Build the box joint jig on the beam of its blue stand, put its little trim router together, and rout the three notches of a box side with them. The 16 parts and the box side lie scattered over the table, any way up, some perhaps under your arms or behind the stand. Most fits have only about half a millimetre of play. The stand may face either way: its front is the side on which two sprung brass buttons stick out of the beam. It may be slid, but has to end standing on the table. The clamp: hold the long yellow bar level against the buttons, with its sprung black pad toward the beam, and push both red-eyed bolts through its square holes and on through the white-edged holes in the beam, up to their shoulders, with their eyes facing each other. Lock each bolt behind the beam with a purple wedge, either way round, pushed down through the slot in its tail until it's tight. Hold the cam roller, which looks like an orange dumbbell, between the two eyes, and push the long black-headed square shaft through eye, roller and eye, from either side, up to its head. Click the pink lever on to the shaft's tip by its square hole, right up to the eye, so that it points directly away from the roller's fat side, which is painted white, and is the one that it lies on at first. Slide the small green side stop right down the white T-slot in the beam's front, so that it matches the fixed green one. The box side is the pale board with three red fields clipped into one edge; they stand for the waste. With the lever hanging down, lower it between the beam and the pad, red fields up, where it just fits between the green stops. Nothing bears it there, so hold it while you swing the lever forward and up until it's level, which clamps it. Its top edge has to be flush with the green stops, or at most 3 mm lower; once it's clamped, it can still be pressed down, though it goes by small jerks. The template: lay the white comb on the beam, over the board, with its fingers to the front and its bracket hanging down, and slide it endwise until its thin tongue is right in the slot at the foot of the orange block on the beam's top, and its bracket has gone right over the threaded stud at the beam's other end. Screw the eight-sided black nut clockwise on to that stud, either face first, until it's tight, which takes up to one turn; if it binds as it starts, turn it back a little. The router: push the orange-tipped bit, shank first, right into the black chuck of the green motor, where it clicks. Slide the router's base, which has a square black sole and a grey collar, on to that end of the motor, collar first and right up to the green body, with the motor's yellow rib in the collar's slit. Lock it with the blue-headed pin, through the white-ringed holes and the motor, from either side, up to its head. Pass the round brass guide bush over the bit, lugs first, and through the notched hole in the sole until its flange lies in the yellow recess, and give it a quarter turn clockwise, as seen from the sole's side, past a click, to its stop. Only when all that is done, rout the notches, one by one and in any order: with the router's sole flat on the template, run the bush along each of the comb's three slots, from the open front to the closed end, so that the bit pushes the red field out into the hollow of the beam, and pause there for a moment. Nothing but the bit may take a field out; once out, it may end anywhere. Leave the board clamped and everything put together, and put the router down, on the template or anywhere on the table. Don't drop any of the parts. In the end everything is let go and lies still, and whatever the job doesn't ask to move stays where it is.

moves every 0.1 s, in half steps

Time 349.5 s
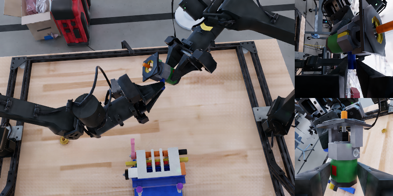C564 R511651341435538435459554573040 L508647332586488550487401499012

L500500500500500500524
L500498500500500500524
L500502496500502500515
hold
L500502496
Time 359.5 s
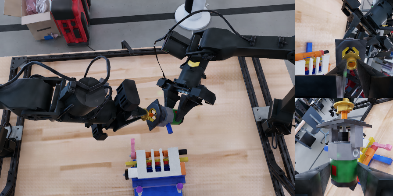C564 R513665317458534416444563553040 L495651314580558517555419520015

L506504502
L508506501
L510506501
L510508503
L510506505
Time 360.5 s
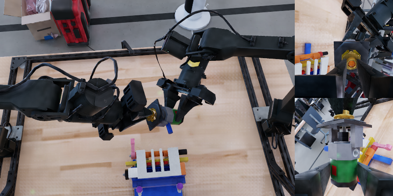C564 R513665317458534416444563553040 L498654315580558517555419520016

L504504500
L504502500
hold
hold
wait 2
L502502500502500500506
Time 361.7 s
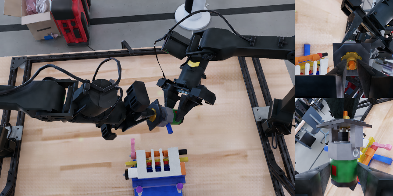C564 R513665317458534416444563553040 L500655315580558517555419520016

L506502501
L506502501
L504502500
hold
L502504502
hold
L502500502512508501500
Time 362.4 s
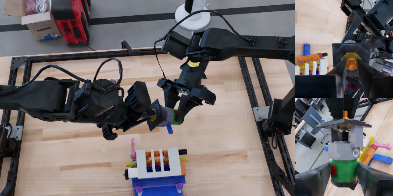C564 R514665317459534416444563553040 L500655315580558517555419518016

L502502500524516506500
L502502500543530510500
L502502500555538513500
L500502500561542515500
L500502500561542513500
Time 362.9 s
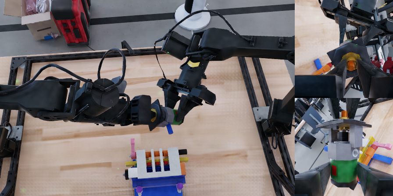C564 R514665317459535416444563553040 L500655315580558516560424475016

L500502500561542513500
L502502500561542513500
L502500500561542513500
L502502500561542515500
L502502500563540515500
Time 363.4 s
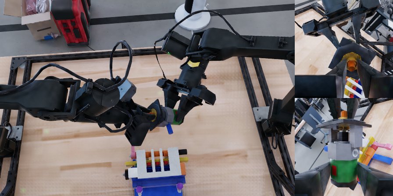C564 R514665317459534416444563553040 L500655316579559517544464418016

L502502500561540513500
L500502502561542513500
L500500500561542513500
L502502500549534512500
L502500498537524509500
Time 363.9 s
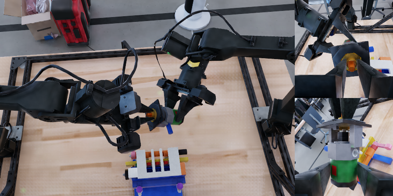C564 R514665317458535416444563554040 L500655316579559517513511402016

L502500500518512504500
L502502500506504501500
hold
hold
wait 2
L498500500500500500508
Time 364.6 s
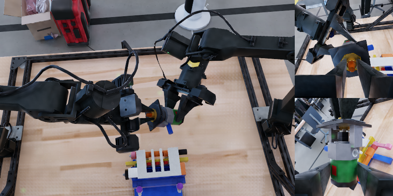C564 R514665317459535416444563554040 L500655316579558517509517402016

L494498499
L494498498
L492496499
L494498498
hold
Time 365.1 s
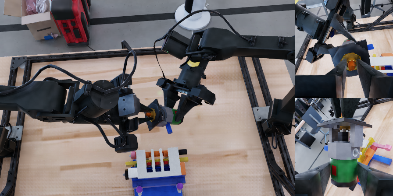C564 R513665317458534416443563554040 L500655316579558518509517402016

hold
hold
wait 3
L500500500500500500530
L500500500500500500530
L500500500500500500519
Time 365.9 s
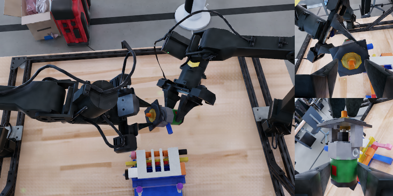C564 R513665317459534416444563553040 L499655316579558518509517402043

hold
hold
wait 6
L492494497
L482486495
L468478493
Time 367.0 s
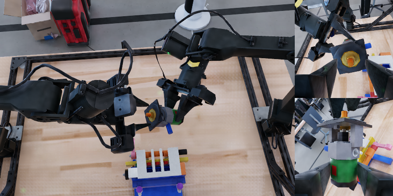C564 R513665317458534416444563553040 L497653315579558517509517402045

L459470490
R512490505501506506490 L458486496490510497500
R521478508501510510490 L462508503480520494500
R537458511502514520490 L477534512477530490500
R547446514506518527490 L490546519475534486500
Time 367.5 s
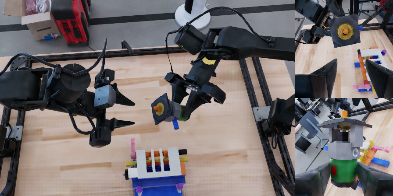C564 R519659318449531420442556559040 L488654316583555498496503400045

R555430515514524545490 L494548520478536480500
R559418515521530560490 L493544517480536478500
R539432509529536567490 L495540512484536477500
R522450500533538565490 L501536512486536475500
R508460497529542563490 L507540513488536473500
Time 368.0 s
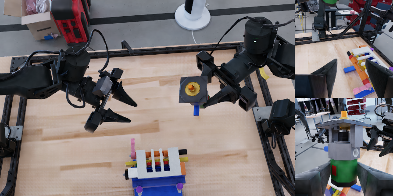C564 R528644321420514441443515581040 L488664321587537467469491405045

R504462496525546564490 L511540511490536471500
R504460494516546568490 L511550511492536473500
R506458497508546569490 L507554513494536473500
R510454497514542567490 L497552510498532478500
R510454497525540564490 L489548507500528480500
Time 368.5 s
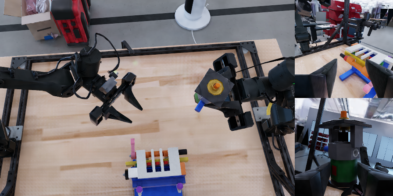C564 R529633318409466476485473595040 L489676324578513438438496421045

R507456493539540559490 L488536505499520486500
R503462492546540554490 L488530503499516490500
R497470490554542545490 L492514501500508496500
R493476485557542539490 L496506502
R487486483561542533490
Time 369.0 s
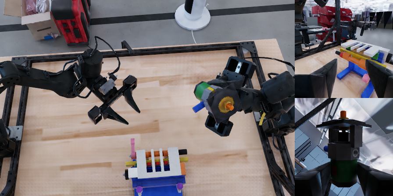C564 R528625315421441482529439574040 L487681324572508432431499427045

R483494483564544529490
R479502482564542523490
R474512480567542518490
R468520479569542512490
R463528481570542506490
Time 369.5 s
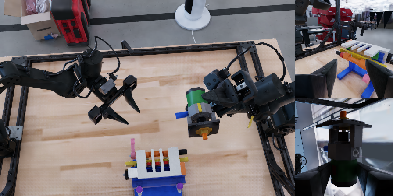C564 R521627311424441472559420507040 L487681324573508432431500427045

R459536481570540498490
R456542480571538494490
R453548484573536488490
R453550486572534482490
R453554488572530478490
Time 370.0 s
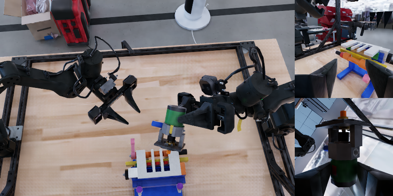C564 R510639307410471467543432441040 L487681324573508432431500427045

R451558490570528474490
R453556492571528472490
R454558494571526470490
R456560496571522468490
R456562498571522468490
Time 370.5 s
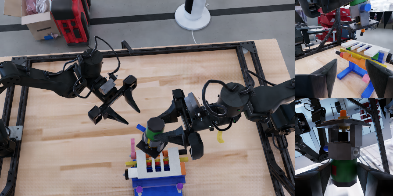C564 R500652305403510478518470406040 L487681324573508432431500427045

R466562497556516473490
R476562500542512479490
R488552501521506490490
R496544504508502497490
R500524502
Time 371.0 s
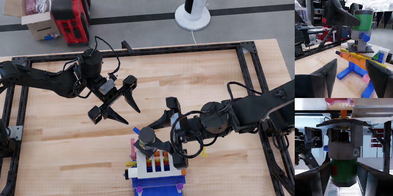C564 R495667305405530493508499400040 L487681324573508432431500427045

R500508500
hold
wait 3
R500504500
R498510498
R500510496
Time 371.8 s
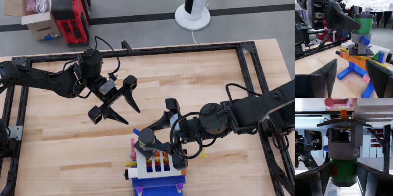C564 R495668305405530492508499400040 L487681324573508432431500427045

R500510496
R501506490
R501504486
R501504484
R501504484
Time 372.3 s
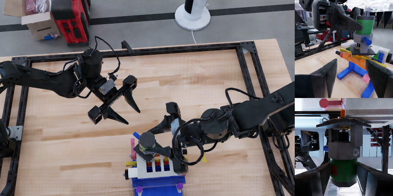C564 R496669302404529493508499400040 L487681324573508432431500427045

R502504482
R502504482
R502504482498500500490
R502504478
R502504478
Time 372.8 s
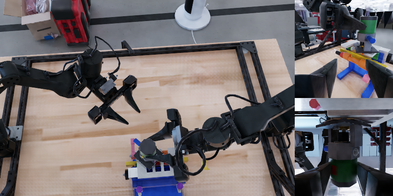C564 R496669297404528492508498400040 L487681324573508432431500427045

R502504478
R502504482
R501502484
R501504484
R501502484
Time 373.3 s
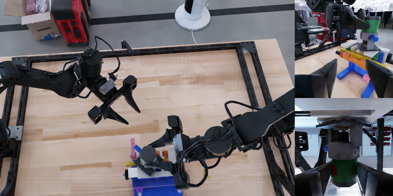C564 R496669293404528492508499400040 L487681324573508432431500427045

R501504484
R502504482
R501504484
R501504484
R501504484
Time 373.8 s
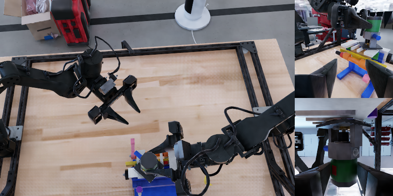C564 R497669289404528492508499400040 L487681324573508432431500427045

R501504484
R501504490
R501504494
R500504498
R500504498
hold
R502504496
R500504498
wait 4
R499500508
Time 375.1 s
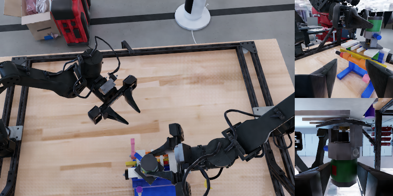C564 R497669288404528493507499400040 L487681324573508432431500427045

R499498516
R498500518
R498498520
R497498534
R496500542
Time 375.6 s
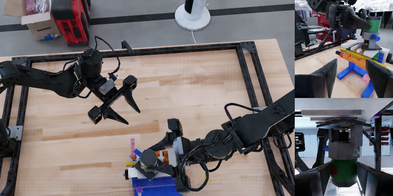C564 R496669292404528491509498400040 L487681324573508432431500427045

R496500546
R496500544
R496498546
R496498546
R501498536
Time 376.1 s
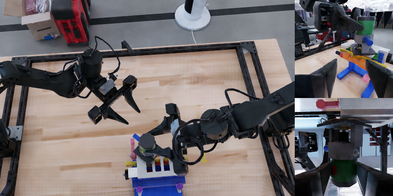C564 R496669302405528491508497400040 L487681324573508432431500427045

R506498525
R515498513
R521500508
R525500508
R526500506
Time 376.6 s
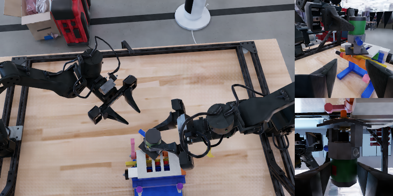C564 R500669305405528491508497400040 L487681324573508432431500427045

R516498499
R505498492
R501498490
R501498488
R501498488
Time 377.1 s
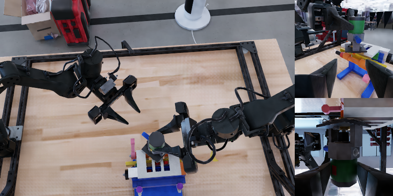C564 R502669302404528492508498400040 L487681324573508432431500427045

R499498490
R499498488
R501500488
R501500486
R501498484
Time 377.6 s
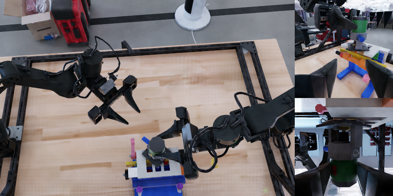C564 R502669299404528492508498400040 L487681324573508432431500427045

R502500482
R502500480
R501500484
R501500486
R501498488
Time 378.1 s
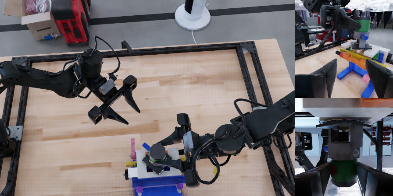C564 R502669294404528493507499400040 L487681324573508432431500427045

R501498486
R501500484
R501500486
R501500488
R501500486
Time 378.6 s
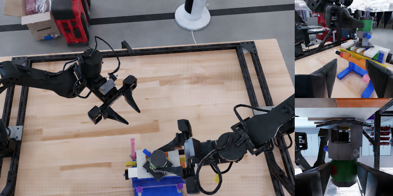C564 R502669290404528492508499400040 L487681324573508432431500427045

R501500486
R501498486
R501500492
hold
hold
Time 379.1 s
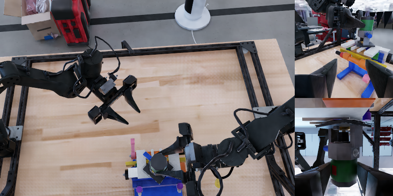C564 R503669288404528494507499400040 L487681324573508432431500427045

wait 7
R499500508
R499498516
R498498520
R498500522
R497500532
